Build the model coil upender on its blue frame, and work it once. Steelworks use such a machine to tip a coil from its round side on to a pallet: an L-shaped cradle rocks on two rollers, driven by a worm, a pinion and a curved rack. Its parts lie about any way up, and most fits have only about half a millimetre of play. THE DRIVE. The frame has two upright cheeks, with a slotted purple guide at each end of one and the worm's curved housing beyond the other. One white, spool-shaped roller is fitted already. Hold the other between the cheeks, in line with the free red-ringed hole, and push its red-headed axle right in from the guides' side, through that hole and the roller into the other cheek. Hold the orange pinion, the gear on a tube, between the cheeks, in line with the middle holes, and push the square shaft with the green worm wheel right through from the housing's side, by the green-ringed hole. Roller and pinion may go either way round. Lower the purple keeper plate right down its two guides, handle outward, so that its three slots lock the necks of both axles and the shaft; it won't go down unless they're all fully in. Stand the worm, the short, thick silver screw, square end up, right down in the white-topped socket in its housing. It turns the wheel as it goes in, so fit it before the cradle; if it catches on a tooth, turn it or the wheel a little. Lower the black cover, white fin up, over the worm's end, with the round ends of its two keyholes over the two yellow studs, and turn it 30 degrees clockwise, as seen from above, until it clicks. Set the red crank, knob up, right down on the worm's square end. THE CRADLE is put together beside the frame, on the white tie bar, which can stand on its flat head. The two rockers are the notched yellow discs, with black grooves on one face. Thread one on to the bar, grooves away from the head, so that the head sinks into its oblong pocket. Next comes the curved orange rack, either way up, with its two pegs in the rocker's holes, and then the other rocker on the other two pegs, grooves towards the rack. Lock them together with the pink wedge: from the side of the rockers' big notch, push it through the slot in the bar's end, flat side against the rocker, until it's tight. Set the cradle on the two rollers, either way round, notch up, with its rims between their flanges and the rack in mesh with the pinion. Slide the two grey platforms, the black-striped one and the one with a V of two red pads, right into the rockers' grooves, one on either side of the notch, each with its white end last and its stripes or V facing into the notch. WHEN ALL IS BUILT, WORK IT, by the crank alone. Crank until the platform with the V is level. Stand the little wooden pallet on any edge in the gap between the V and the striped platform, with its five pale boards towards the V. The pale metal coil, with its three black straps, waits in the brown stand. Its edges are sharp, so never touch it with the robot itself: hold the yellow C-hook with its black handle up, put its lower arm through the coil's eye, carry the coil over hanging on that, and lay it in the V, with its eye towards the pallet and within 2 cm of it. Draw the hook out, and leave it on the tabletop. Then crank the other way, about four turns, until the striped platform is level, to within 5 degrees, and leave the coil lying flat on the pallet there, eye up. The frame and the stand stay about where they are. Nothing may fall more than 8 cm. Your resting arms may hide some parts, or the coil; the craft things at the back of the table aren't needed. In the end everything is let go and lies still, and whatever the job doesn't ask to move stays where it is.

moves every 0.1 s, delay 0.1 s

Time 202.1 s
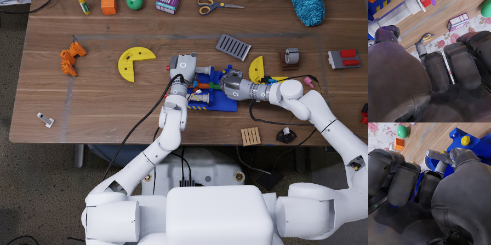C573 R547800392491546588600507507011e631734286 L511789396505590543480459589034e444767273

R501502498499494500491
R500502499499503500491
R500502499499510500491
R500501498500513499491
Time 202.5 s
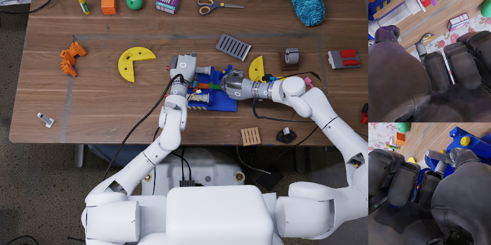C573 R547800392487547587599507511011e631734287 L511789396505590543480459589034e444767273

R500500498500513499491
R500499498500514500491
R500500498500516500491
R500500498500516500491
